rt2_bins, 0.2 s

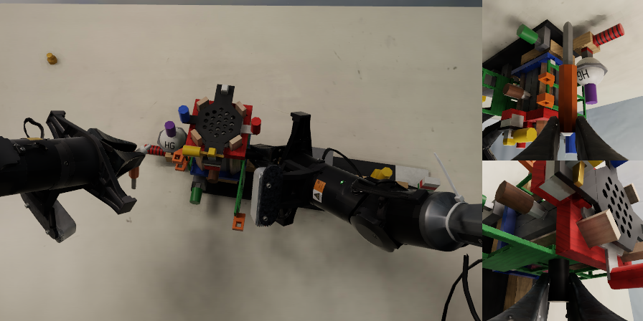R 297 -14 118, 62 60 -51, 69 -10 71, 15. L 268 164 173, 45 -53 -72, 76 65 0, 13. Camera -4 23 705, 44 -2 -90, -1 -100 1

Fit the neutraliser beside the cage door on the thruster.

0 126 128 128 128 128 128 255 128 128 128 128 128 128 255
